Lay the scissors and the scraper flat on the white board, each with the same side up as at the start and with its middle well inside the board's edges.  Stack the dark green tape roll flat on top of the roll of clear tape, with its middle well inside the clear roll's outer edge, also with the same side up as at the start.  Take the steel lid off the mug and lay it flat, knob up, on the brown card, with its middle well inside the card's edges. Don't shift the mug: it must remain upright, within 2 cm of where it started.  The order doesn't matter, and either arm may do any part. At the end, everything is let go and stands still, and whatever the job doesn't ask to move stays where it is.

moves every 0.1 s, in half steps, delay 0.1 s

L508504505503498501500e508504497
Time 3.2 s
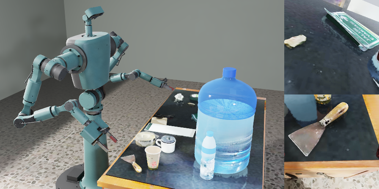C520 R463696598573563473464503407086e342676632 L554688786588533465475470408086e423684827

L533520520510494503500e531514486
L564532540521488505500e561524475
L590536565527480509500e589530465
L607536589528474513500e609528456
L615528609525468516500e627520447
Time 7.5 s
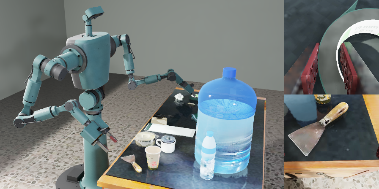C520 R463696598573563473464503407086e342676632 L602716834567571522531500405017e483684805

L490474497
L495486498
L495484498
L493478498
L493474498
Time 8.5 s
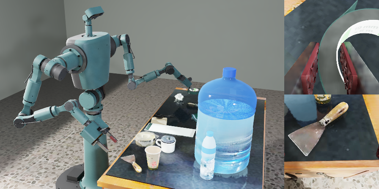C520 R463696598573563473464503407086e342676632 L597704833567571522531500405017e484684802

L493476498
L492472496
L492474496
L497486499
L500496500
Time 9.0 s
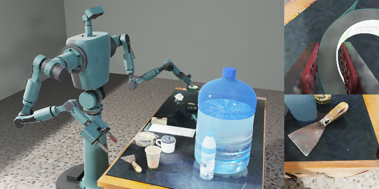C520 R463696598573563473464503407086e342676632 L595698832567571522531500405017e485683801

hold
hold
L505502485498504501490e500500500
L515506443496516501490e502498495
L526508386496528501490e505496485
L532510326494540502490e508494476
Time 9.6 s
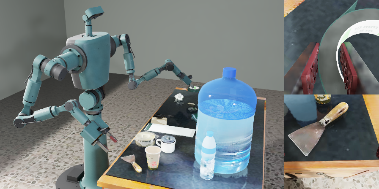C520 R463696598573563473464503407086e342676632 L598698823568572516523499403017e485683800

L527508277492552501490e510490469
L509502239490562502490e512488464
L480494213490568502490e515484458
L449486193492574501490e515480454
L412478191494578500490e514478450
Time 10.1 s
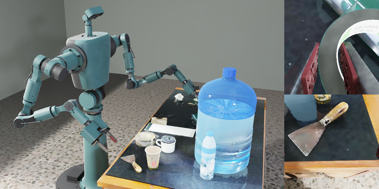C520 R463696598573563473464503407086e342676632 L598699757563573473469492405017e488679791

L378472202495578498490e512476451
L346468220496576495490e509474448
L326468253500574494490e507474449
L314470289500570494490e505472451
L314476330502562493490e501474455
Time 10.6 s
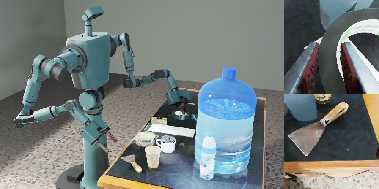C520 R463696598573563473464503407086e342676632 L560693683531570436414492450017e491673778

L324482364504556492490e500474460
L346486399503548490490e500476466
L371492428502538493490e499482473
L406498453502528495490e497486480
L446498475501516497490e500490487
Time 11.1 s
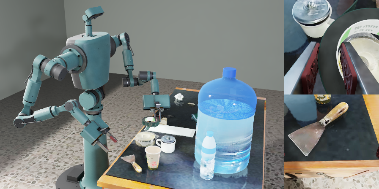C520 R463696598573563473464503407086e342676632 L519690654505571430400499492017e491667768

L482498492e500496496
hold
hold
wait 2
L499512498
L497524497
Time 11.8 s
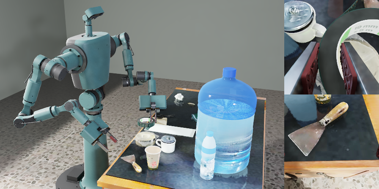C520 R463696598573563473464503407086e342676632 L515690652502571430400500497017e491666767

L497528497
L499528496
L499524498e482508496
L499524498e479508495
L497526497
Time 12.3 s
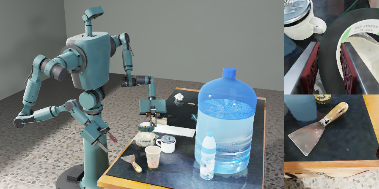C520 R463696598573563473464503407086e342676632 L515696651502571429400500497017e488668767

L497528497
L499528496501500497490
L499528498
L499526498
L497524499
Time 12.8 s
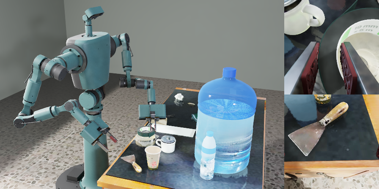C520 R463696598573563473464503407086e342676632 L515703650503571430400501497017e486669767

L497522499
L499516498
L500512500e488502496
L500506500500500500528e488502496
L498502501500500500528
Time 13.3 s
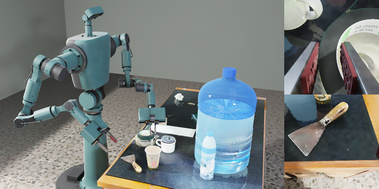C520 R463696598573563473464503407086e342676632 L514708650503571430400501497020e485670767

L500500500500500500521
hold
hold
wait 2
L500488500
L500476500
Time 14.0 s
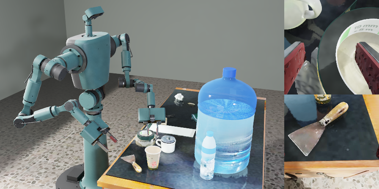C520 R463696598573563473464503407086e342676632 L514708650503571430400501497044e484670767

L500472500
L500478500
L500476500
L500474500
L499472498
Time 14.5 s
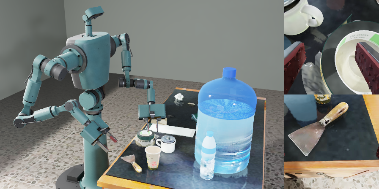C520 R463696598573563473464503407086e342676632 L514702650503571430400501497044e485669766

L500478500
L500488500
hold
hold
hold
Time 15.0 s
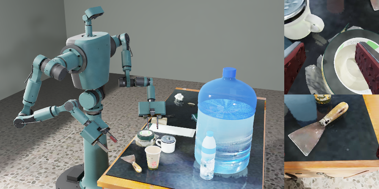C520 R463696598573563473464503407086e342676632 L514698650503571430400501497044e485669766

L504502505501498502500e498502501
L516506520506488504500e495504504
L530512540511478507500e492510507
L542516561514468510500e487514511
L554518584517454513500e482518515
L562520605518444515500e478522516
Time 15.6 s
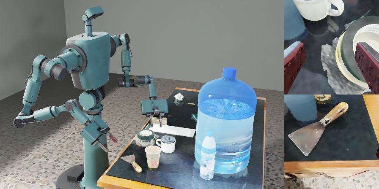C520 R463696598573563473464503407086e342676632 L523699662514578439404495472044e482671767

L565524625518436515500e475522518
L563524643521428516500e475522518
L557520654519422517500e475520518
L545518663516420515500e473520519
L532514667516420513500e473520519
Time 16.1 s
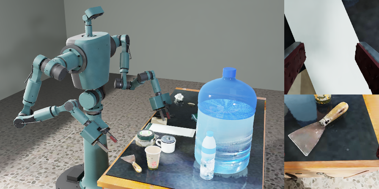C520 R463696598573563473464503407086e342676632 L538704696532589467440492420044e477676771

L516510660514422510500e475518518
L502508640511430507500e478514516
L495506619509442507500e480512514
L493504590507456506500e486508507
L493502551505474502500e491504505
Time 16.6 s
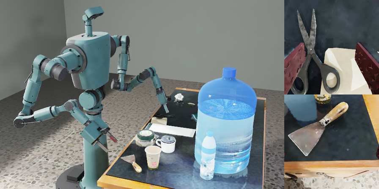C520 R463696598573563473464503407086e342676632 L541706733535594499501499400044e471680775

L496502518502492499500e497502503
L500500504
hold
hold
hold
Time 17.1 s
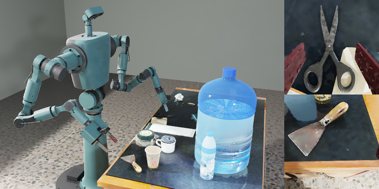C520 R463696598573563473464503407086e342676632 L540706738534594503508500400044e470680776

L498512501500498511484
L498524501499498522484
L498524501498500522495
L497524499497500520500
L498526501498500522500
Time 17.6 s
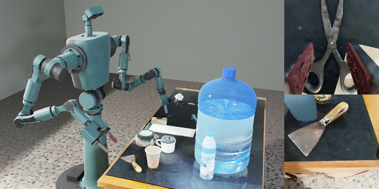C520 R463696598573563473464503407086e342676632 L540711739521598502510500400028e473678774

L498522501497500520500
L500522500497498520500
L497526499498500522500
L499520498500500517500
L502510499500500506500
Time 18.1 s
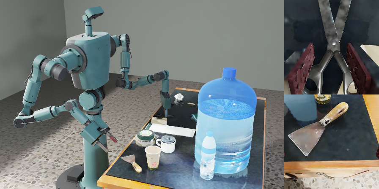C520 R463696598573563473464503407086e342676632 L539718739502600501510500400028e478675772

L502506499
L500506500
L500506500
L500506500500500500471
L500502500500500500472
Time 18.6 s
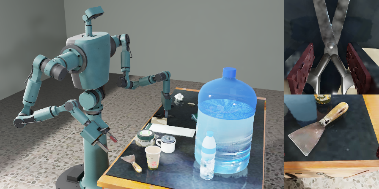C520 R463696598573563473464503407086e342676632 L539719738500600500510500400021e479674772

L498500501500500500486
L498500501500500500491
L498502501500500500491
L498502501500500500491
L500488500
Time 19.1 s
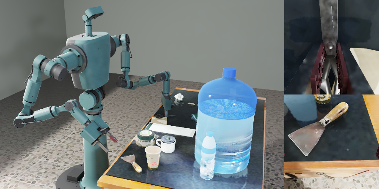C520 R463696598573563473464503407086e342676632 L539719738501600499510499400010e479674772

L500476500
L500472500
L502474499
L500474500
L500472500
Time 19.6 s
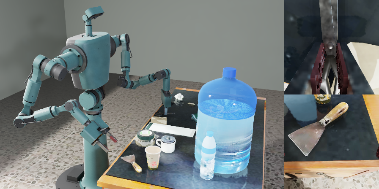C520 R463696598573563473464503407086e342676632 L539715739500600501510501401010e480673771

L502472499
L502476499
L499488498
hold
hold
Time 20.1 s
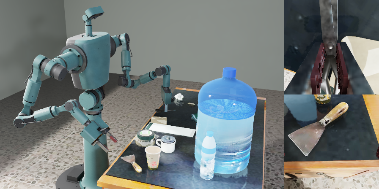C520 R463696598573563473464503407086e342676632 L539710739500600500510500401010e482671769

hold
L499496475498504501491e508494497
L495490410495514498491e523482487
L476488349492524496491e537468478
L450492329495528498491e545456471
L434502354502524499491e542452470
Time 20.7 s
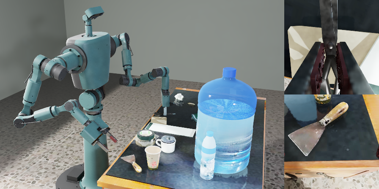C520 R463696598573563473464503407086e342676632 L535708717501600497498497400009e486667766

L437512399507516502491e535454474
L462512448507508502491e524468483
L487504483e511488494
hold
hold
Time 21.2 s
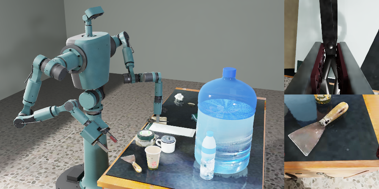C520 R463696598573563473464503407086e342676632 L524710698500600500488500401009e493659761

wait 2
L501512502
L501524504500502500491
L503528503500504500491
L503526503500504500491
L501520504
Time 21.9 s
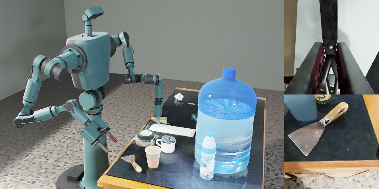C520 R463696598573563473464503407086e342676632 L525714698500600500487500401009e493660762

L501520504
L501516502
L500512500
L500506500500502500519
L500502500500502500519
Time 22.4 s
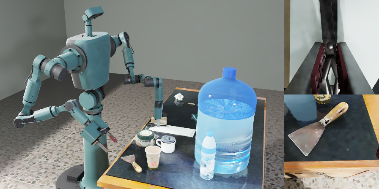C520 R463696598573563473464503407086e342676632 L525718699500600500486500401012e493661763

L500500500500500500513
hold
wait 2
L500488500
L500476500
L500472500
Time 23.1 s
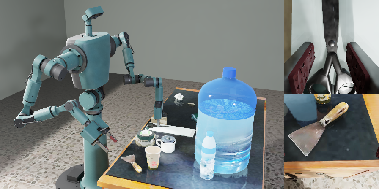C520 R463696598573563473464503407086e342676632 L525717699500600500485500401027e493661763

L500478500
L500478500
L500474500
L502472499
L502476499
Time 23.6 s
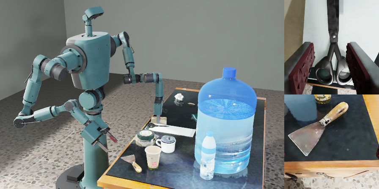C520 R463696598573563473464503407086e342676632 L525711700500600501485501401027e494660762

L499488498
hold
hold
hold
L507500506499500498500e500506506
L528496524498498494500e504514518
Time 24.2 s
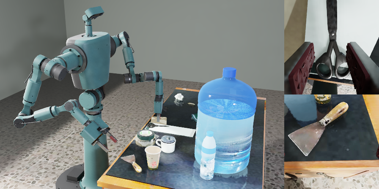C520 R463696598573563473464503407086e342676632 L525708699500600500485500401027e494659763

L554490548498494488500e510524533
L576486572498490484500e513532546
L588480595497486480500e514538557
L593474615498484477500e513540565
L591468631501482474500e513538570
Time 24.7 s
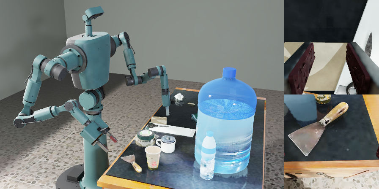C520 R463696598573563473464503407086e342676632 L543703716515599497493498400027e497666773

L583460644501480474500e512536574
L568456645502482476500e509530571
L554456636504482477500e507526566
L540460620503484480500e504520558
L524468589503488484500e501514544
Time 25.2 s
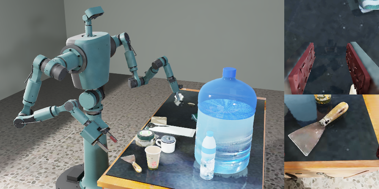C520 R463696598573563473464503407086e342676632 L562691752537593503510500400027e500674790

L512482555501492491500e501508527
L504494522e500502511
L501500504
hold
hold
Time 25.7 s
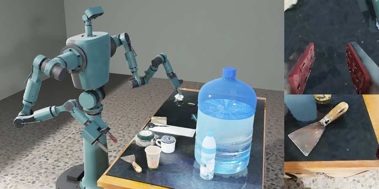C520 R463696598573563473464503407086e344677633 L564688762542591505514499401027e500676796

hold
R504510494501506502500e512508504
R516536479502520506500e546528515
R534558464504536511500e587546528
R551562460505550513500e628556534
R571546467502558510500e657550540
R581516483498558505500e670534544
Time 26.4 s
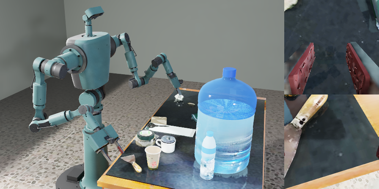C520 R470709590556570454436501423086e363685638 L564688762542591505514499401027e500676796

R585480499494556500500e666514541
R576454508490548495500e647496535
R562444513489538493500e615488530
R538456510493522494500e570488517
R517480505497508497500e526494507
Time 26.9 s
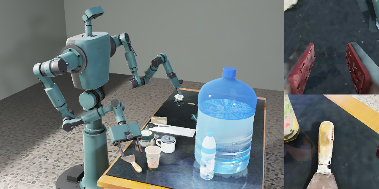C520 R490701591531565430409500459086e400688647 L564688762542591505514499401027e500676796

R503496501
hold
hold
hold
R500512500500500500460
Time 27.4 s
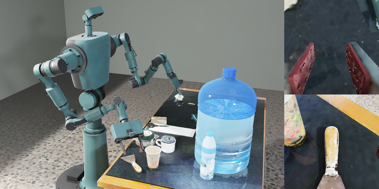C520 R490700591531564430408500460086e402687648 L564688762542591505514499401027e500676796

R500524500500500500460
R500530500500500500472
R500530500500500500490
R498528501
R498518501
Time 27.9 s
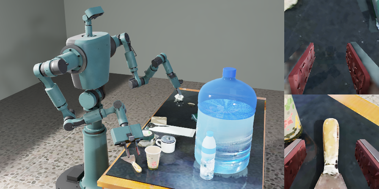C520 R490707591530564429408500460045e400688648 L564688762542591505514499401027e500676796

R500520500
R500526500
R497528499
R498528501
R500528500
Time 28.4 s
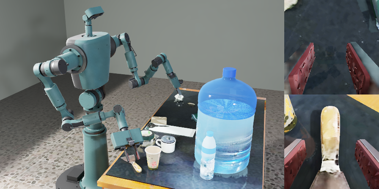C520 R489713591530564429408500460045e398688648 L564688762542591505514499401027e500676796

R500520500
R500512500
R500510500
R500508500
R500504500502502499460
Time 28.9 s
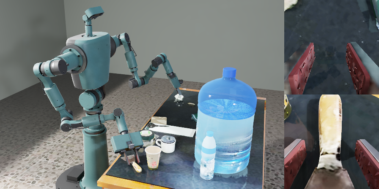C520 R489717591530564430408499460045e397688647 L564688762542591505514499401027e500676796

R500502500502502499460
R500500500500500500471
R500500500500500500483
R500500500500500500483
R500500500500500500483
R500488500
R500476500
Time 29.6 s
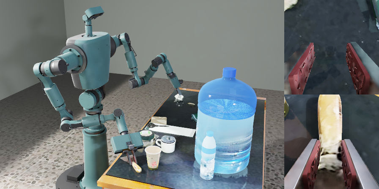C520 R489717590530565430408500461017e397688647 L564688762542591505514499401027e500676796

R500472500
R500472500
R500482500
R500482500
R500474500
